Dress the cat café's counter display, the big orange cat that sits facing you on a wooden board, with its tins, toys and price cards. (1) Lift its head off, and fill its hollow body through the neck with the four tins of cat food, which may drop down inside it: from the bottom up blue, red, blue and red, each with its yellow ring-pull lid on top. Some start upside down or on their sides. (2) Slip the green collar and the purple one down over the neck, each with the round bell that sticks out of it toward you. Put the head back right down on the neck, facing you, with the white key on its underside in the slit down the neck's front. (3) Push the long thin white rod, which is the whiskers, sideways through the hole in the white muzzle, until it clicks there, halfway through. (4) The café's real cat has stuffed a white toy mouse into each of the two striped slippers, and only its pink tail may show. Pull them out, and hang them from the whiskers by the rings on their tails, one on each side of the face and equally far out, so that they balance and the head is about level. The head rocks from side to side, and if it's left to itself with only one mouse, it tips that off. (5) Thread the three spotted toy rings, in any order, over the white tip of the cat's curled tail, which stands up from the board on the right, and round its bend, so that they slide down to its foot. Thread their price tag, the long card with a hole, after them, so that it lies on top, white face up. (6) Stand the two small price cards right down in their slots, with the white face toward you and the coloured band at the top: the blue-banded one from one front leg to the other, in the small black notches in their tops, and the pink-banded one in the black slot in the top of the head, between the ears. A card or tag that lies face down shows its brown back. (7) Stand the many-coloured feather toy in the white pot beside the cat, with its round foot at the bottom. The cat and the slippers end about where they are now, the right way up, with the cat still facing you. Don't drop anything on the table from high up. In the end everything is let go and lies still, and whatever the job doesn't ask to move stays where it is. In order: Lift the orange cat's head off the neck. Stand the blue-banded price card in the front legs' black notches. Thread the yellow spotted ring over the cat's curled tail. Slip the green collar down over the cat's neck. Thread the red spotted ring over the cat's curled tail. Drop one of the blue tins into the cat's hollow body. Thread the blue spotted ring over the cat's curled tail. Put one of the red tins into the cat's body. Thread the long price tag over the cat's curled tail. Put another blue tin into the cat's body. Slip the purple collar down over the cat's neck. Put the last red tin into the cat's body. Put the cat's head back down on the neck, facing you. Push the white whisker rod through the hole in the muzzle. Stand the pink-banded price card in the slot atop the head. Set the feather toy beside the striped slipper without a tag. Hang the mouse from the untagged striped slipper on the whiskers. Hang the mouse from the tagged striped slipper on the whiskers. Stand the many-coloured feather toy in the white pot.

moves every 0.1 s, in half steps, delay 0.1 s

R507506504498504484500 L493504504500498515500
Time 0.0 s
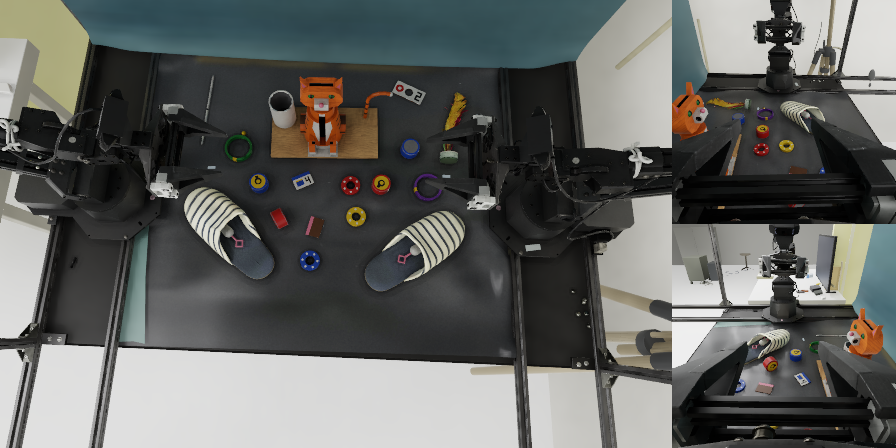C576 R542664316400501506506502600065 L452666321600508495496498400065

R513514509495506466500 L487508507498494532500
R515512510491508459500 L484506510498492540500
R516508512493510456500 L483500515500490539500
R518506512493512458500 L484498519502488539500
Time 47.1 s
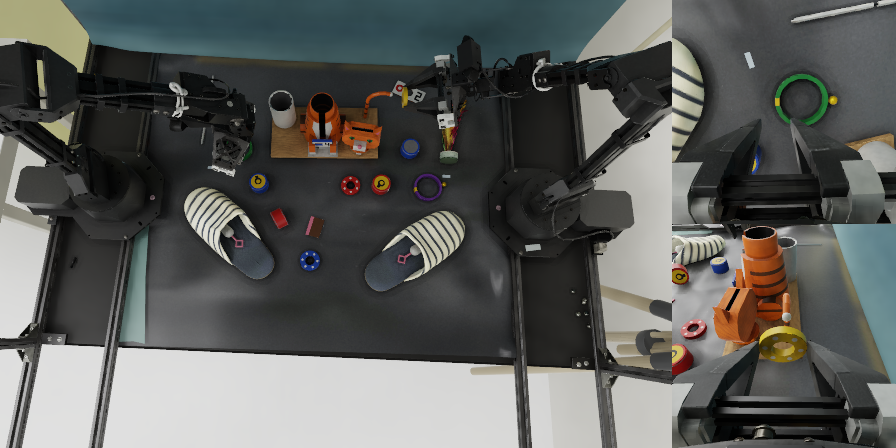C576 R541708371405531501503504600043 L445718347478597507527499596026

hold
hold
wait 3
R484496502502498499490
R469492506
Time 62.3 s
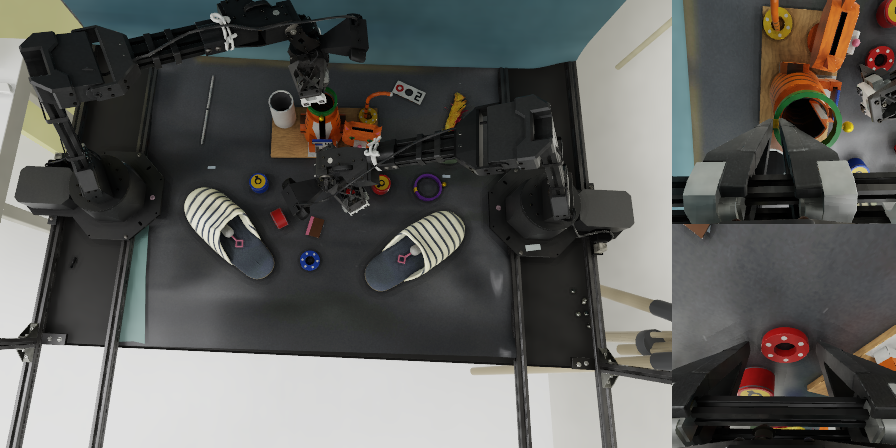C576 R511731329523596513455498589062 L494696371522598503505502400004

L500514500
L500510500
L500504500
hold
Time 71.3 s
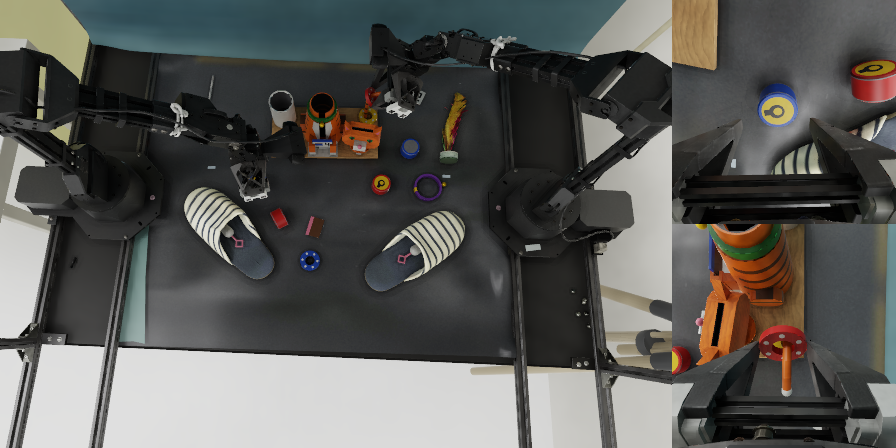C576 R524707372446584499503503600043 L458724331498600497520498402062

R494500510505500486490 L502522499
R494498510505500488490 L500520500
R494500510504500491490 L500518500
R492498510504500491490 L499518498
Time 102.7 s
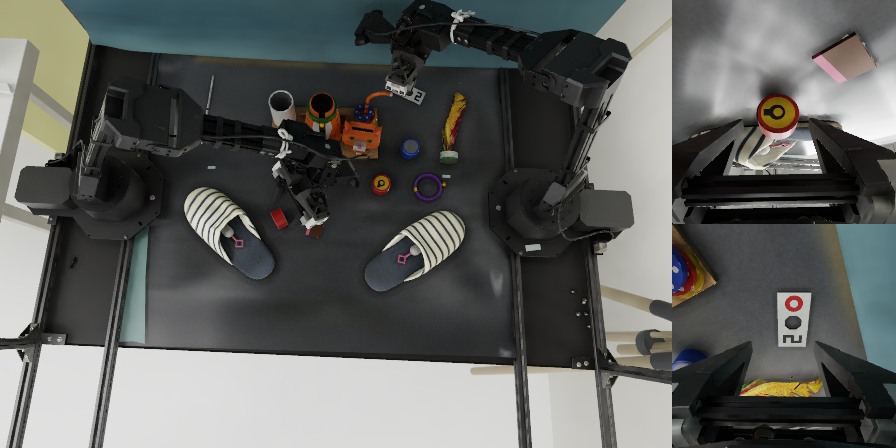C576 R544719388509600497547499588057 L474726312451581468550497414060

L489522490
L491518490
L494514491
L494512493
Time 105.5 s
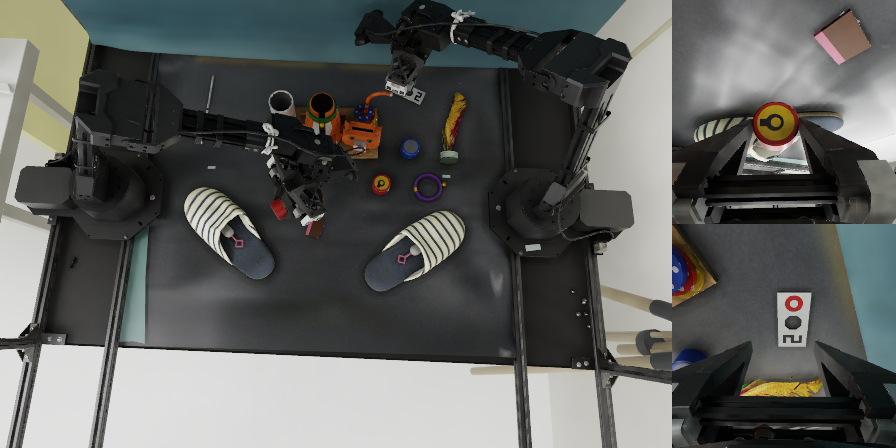C576 R544719388509600497547499588057 L474717315462590477551500414041

L525452553528494464490
L525454555528494464490
L526452557529492461490
L527450561529492461490
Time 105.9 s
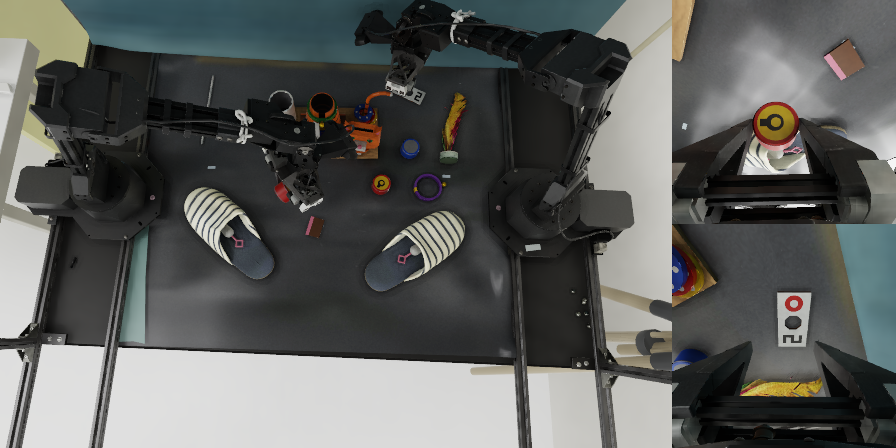C576 R544719388509600497547499588057 L478710323482598492553503415041

L529448563529492459490
L530448565529492459490
L530450567529492459490
L529450569529492461490
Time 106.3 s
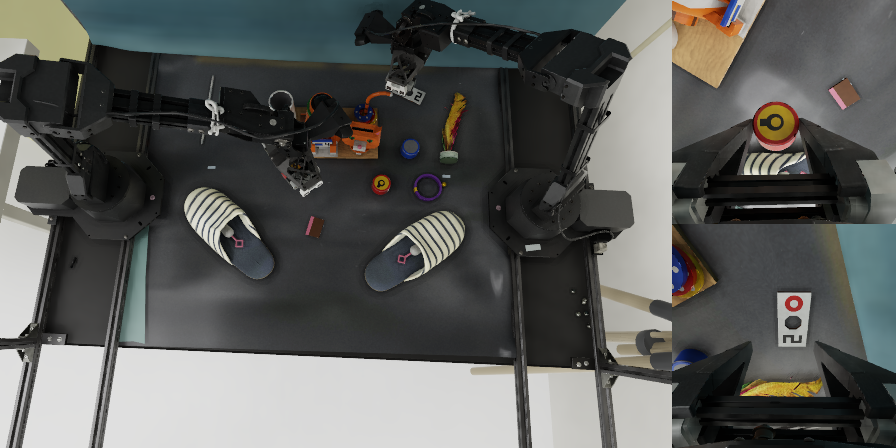C576 R544719388509600497547499588057 L482702332507599511558505418041

L529450571531492461490
L527450571531492461490
L528450573529492461490
L530450573529492459490
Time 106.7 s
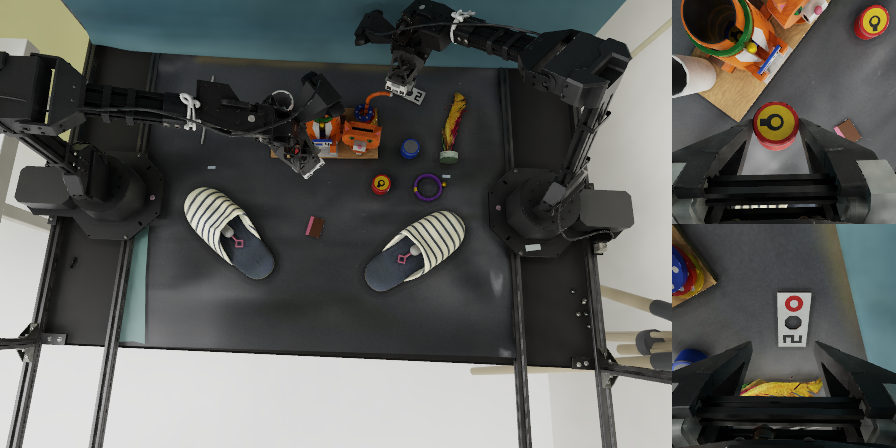C576 R544719388509600497547499588057 L486696341525593526561505421041

L529452571530492459490
L527452571531494461490
L527454571531496461490
L528458573530494463490
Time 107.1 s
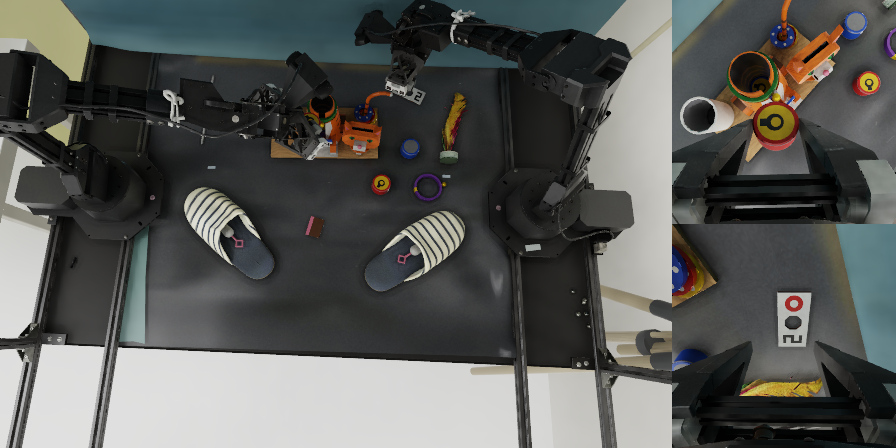C576 R544719388509600497547499588057 L490689351544580542566503425041

L518470553522496475490
L517474547521498478490
L515476548519498478490
L515478548519498478490
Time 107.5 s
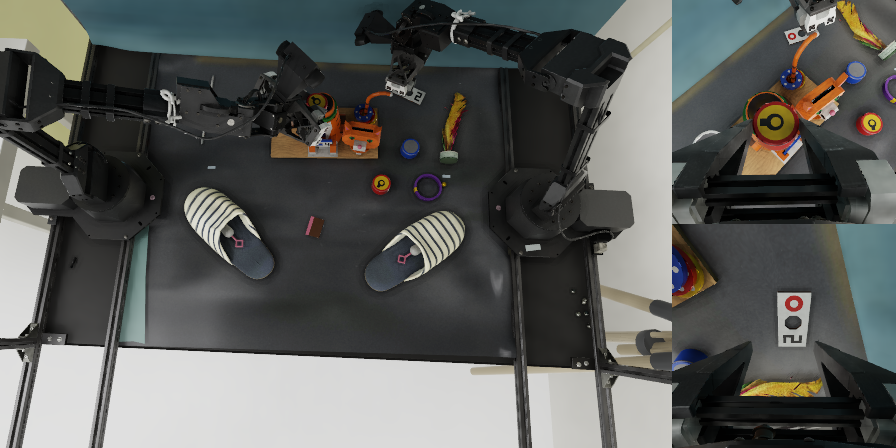C576 R544719388509600497547499588057 L493686358553567551568501427041

L511482541514498484490
L505496528510500491490
L503506518505500497490
L500514516
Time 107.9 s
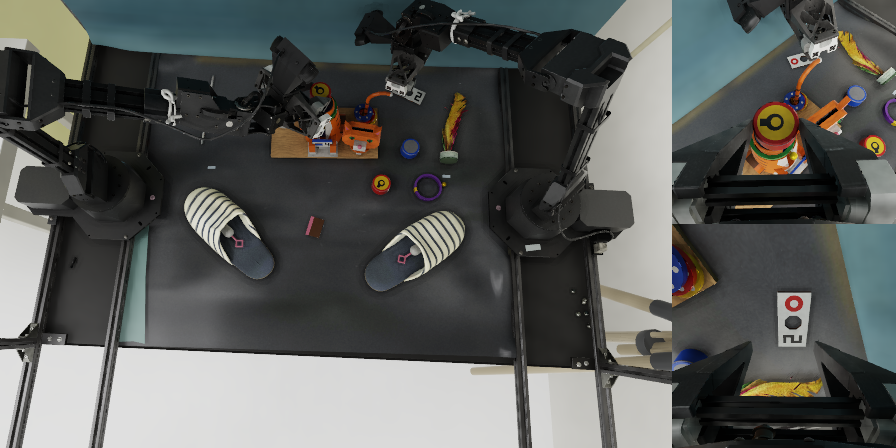C576 R544719388509600497547499588057 L494685361558560555569500427041

L500518516
L502518516
L500518516
L502514514
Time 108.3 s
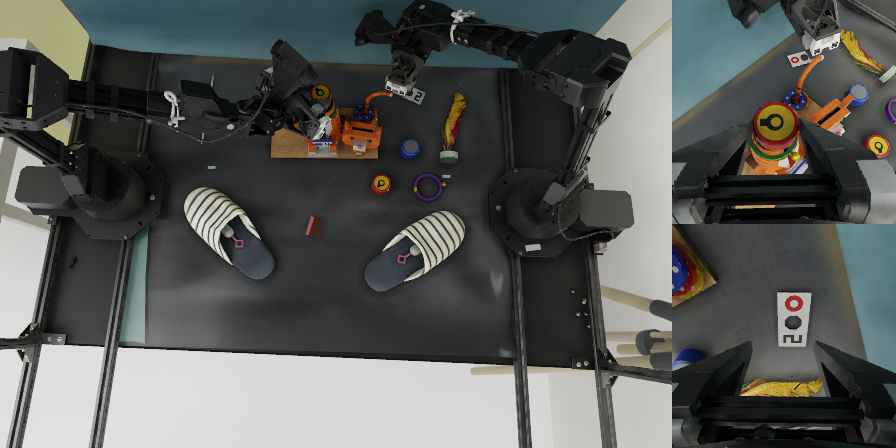C576 R544719388509600497548499588057 L494688362558560555569500427041

L502510514
L502506514
L500502515
L501502512
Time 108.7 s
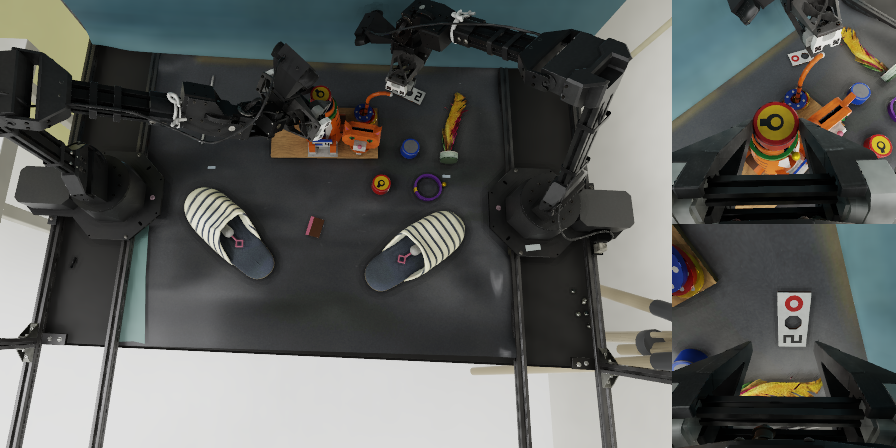C576 R544719388509600497548499588057 L494689362558560555569501427041

L501502512
L501500512
L501500510
L502496508
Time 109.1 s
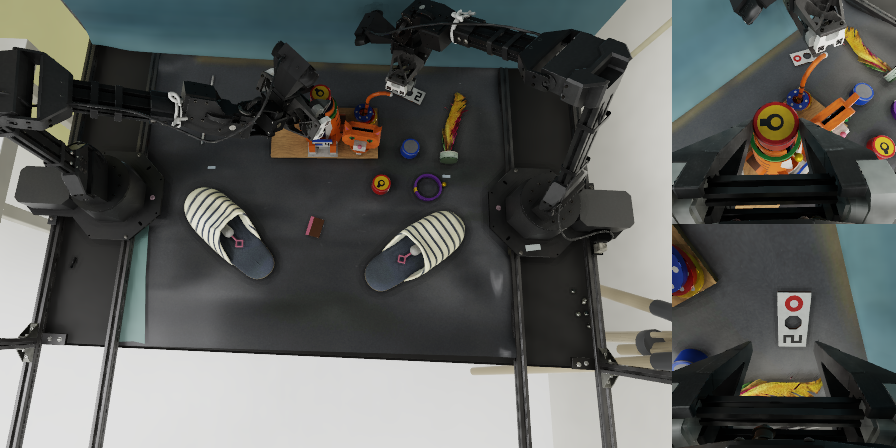C576 R544719388509600497548499588057 L494690363557560556569501428041

L501498504
hold
hold
hold
L502496499
L502496499
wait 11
R508522506 L502514499
R513536511500502500500 L502526501
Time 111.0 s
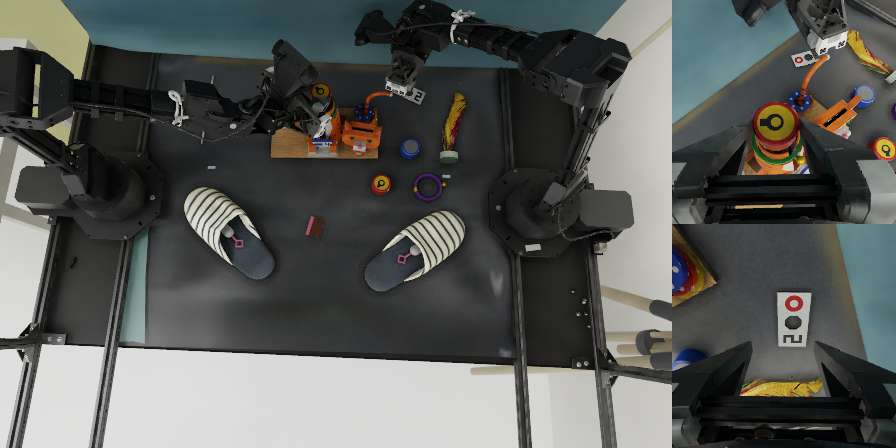C576 R544719388509600497547499588057 L494690363557560556569501428041

R518546512 L502532501
R517536510 L496530501
R512532507 L494522502
R508532500 L492514502
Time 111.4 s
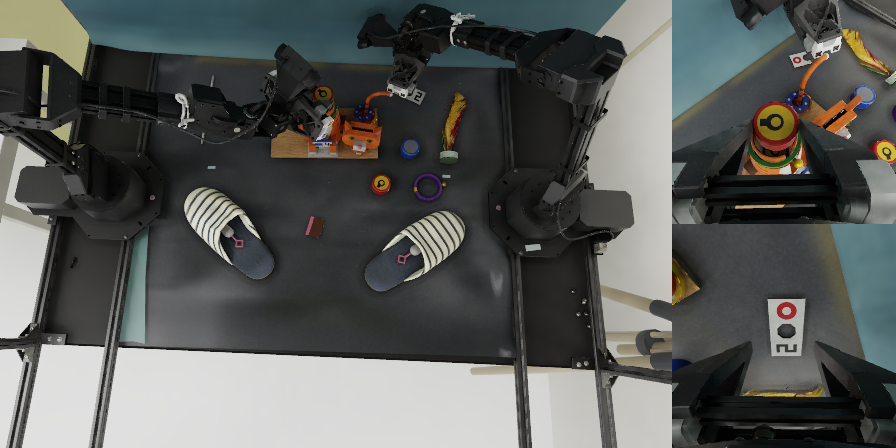C576 R545725389508600497548499588057 L495692364558559556569500428041

R508532500 L492514502
R508528500 L492512500
R506526500 L492512502
R506524500 L494510500
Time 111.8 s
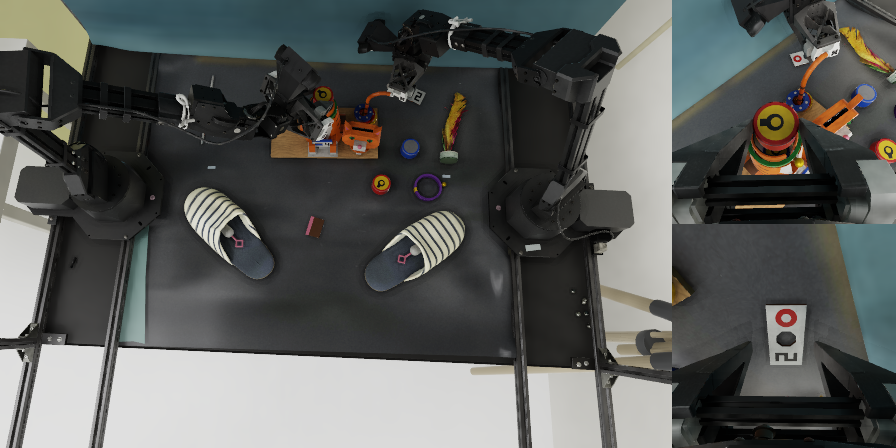C576 R546729389508600497548499588057 L495693363558560556569501428041

R508526500 L495508503
R508522500 L499504502
R508518500
R508510500
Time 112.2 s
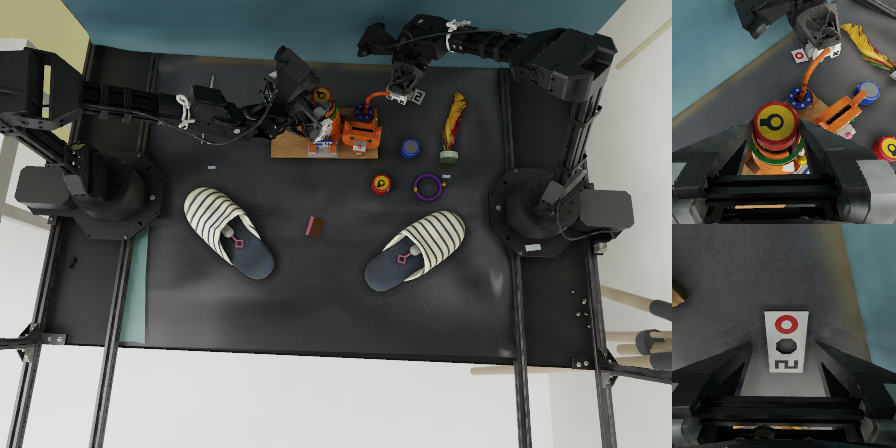C576 R546731389508600497548499588057 L494694364557560556569501428041

R506510500
R507508502
R508508500
R506506500
R506506500
R504504501
R504504501
R504506501 L500504500
R504504501 L500510500
R506506500 L499512498
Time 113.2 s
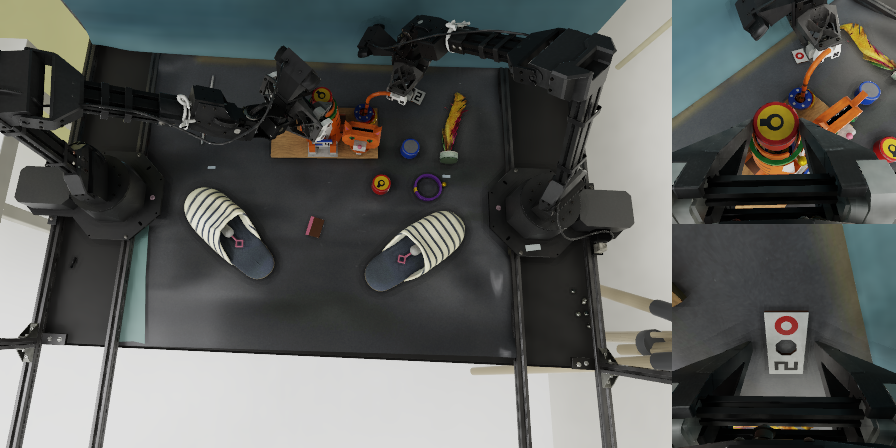C576 R546731389508600497548499588057 L495695364557560556569501428041

R506506500 L499514498
R504506501 L498516499
R504506501 L498516499
R504504501 L498516499
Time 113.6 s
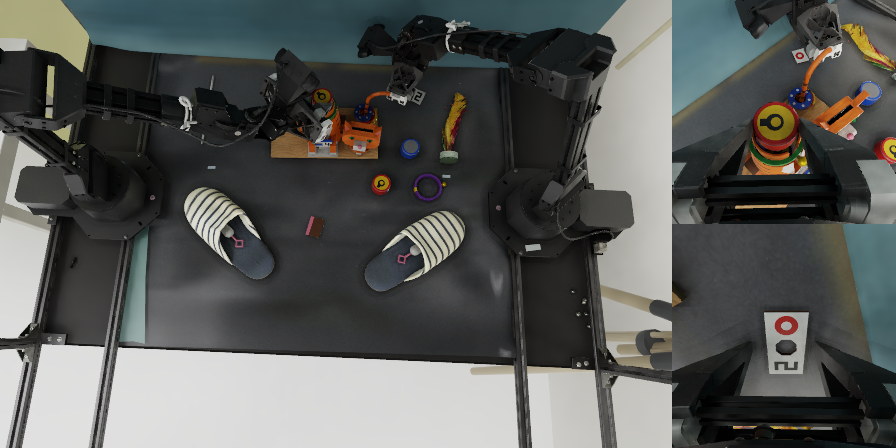C576 R546731389508600497548499588057 L495695364558559556569501428041

R506506500 L498516499
R506506500 L498516499
R506506500 L498514499
R504504501 L498516499
R504506501 L498516499
R504504501 L498516499
R506506500 L498516499
R504506501 L499514498
R504504501 L499514498
R504504501 L497516497
R506506500 L493516498
R504506499 L495516497
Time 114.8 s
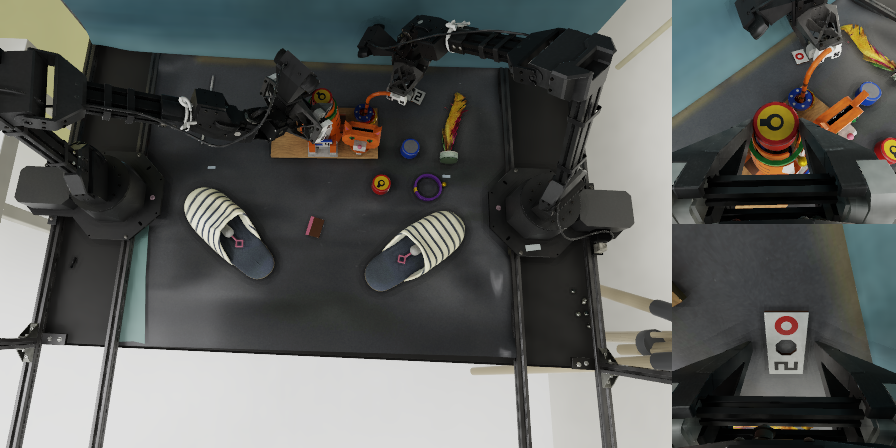C576 R546731389508600497548499588057 L495695364558559557569501428041

R506506500 L493516498
R506506500 L495516497
R504504501 L495516495
R504506501 L495512497
R504504501 L495514495
R504506501 L495514497
R504504501 L495516497
R506506500 L495514495
R506506500 L495516495
R504506501 L498490494498500501490
R506506500 L504464493
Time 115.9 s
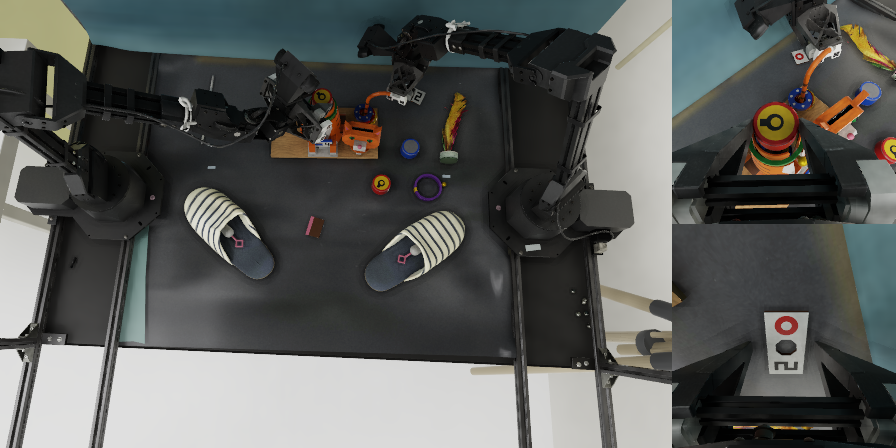C576 R546731389508600497548499588057 L494696364558559556569501428041

R506506500 L508434483
R504506499 L512404474498500494490
R506506500 L509434479498500492490
R506506500 L507474486498502492490
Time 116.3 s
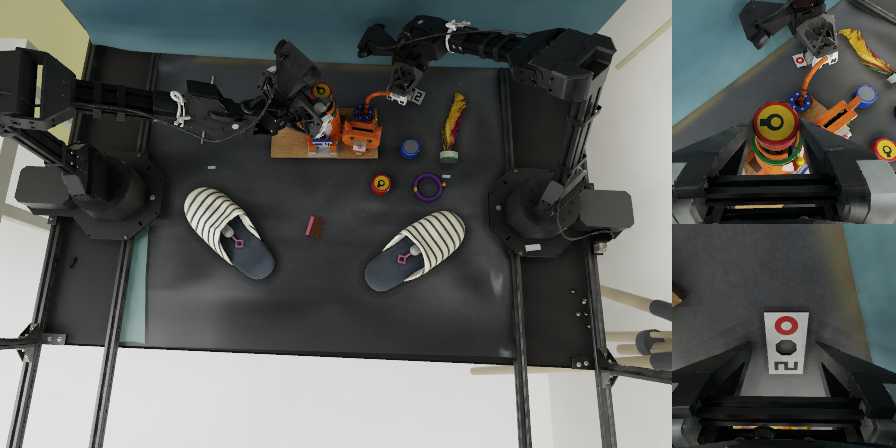C576 R546731389508600497548499588057 L495686362557560557570502428041

R504506501 L503500497
R504504501 L502506499
R506506500 L497512505500500500490
R506506500 L496514507
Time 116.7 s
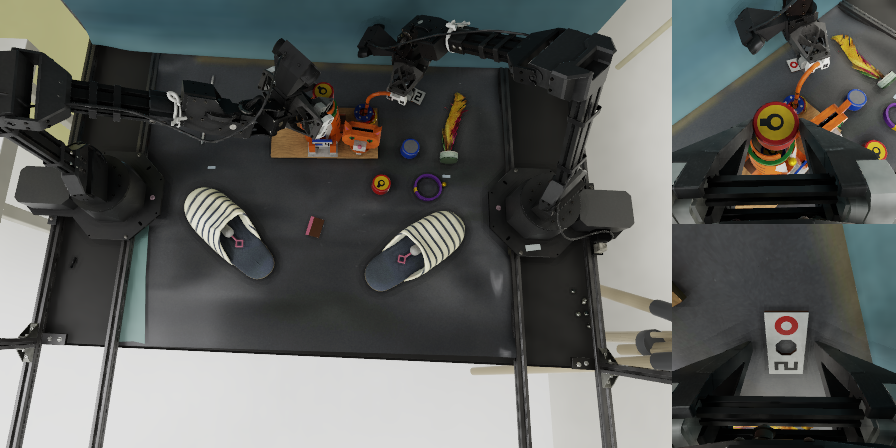C576 R546731389508600497548499588057 L495687362559559556569500428041

R504506501 L496518507
R504504501 L497520505
R504506501 L499512502
R506506500 L498508501
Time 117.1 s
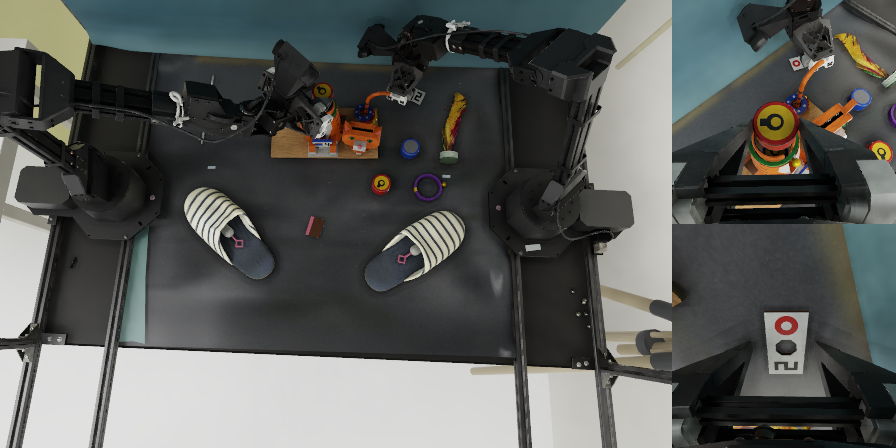C576 R546731389508600497548499588057 L495689363558559556569500428041

R506506500 L496504501
R504506501 L498504501
R506506500
R506506500
R504506501
R504504501
R504504501
R506506500
R506506500
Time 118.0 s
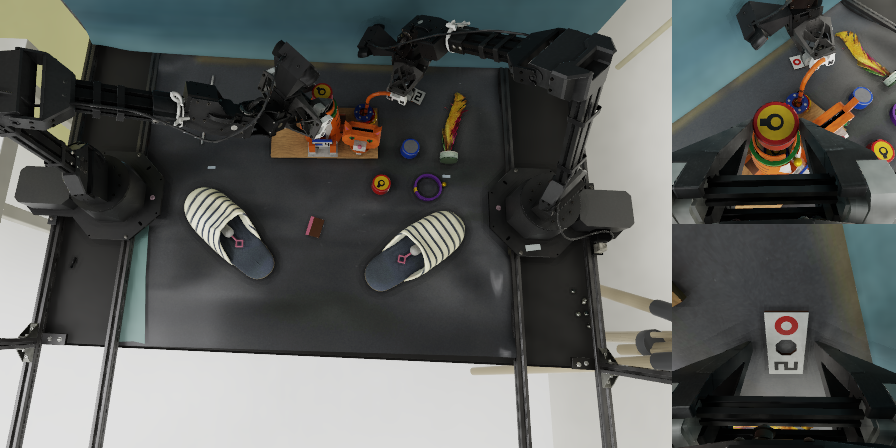C576 R546731389508600497548499588057 L495689363558559556569500428041

R504506501
R504506501 L499508498
R506506500 L498514501
R506506500 L498518501
R506506500 L498518501
R506506500 L499516502
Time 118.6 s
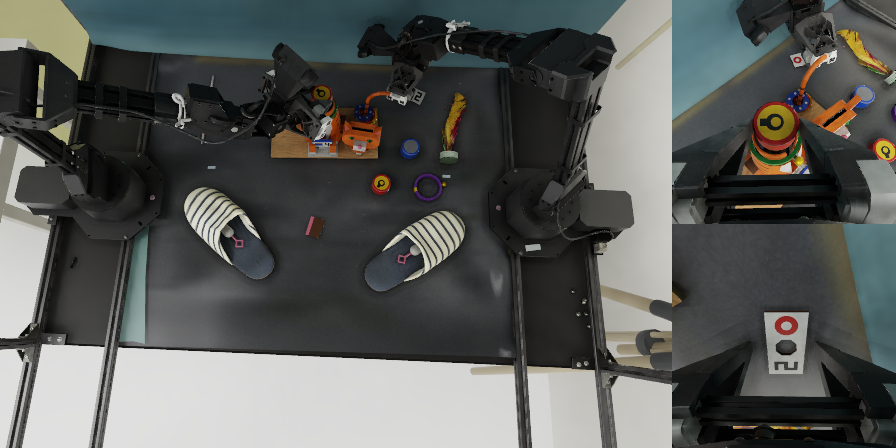C576 R546731389508600497548499588057 L494692363558559556569500428041

R504504501 L497516503
R504504501 L498512501
R504504501 L498504501
R504504501
